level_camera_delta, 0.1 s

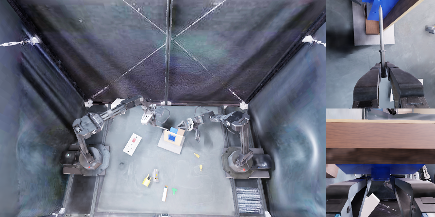R 83 1117 400, -92 -3 -40, 3 -100 0, 30. L -50 1090 422, 38 84 -39, -34 -26 -90, 7. Camera 1251, 0 90 44, 100 -1 0

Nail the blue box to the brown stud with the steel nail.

R500500500500500500470 L504499498500500500493
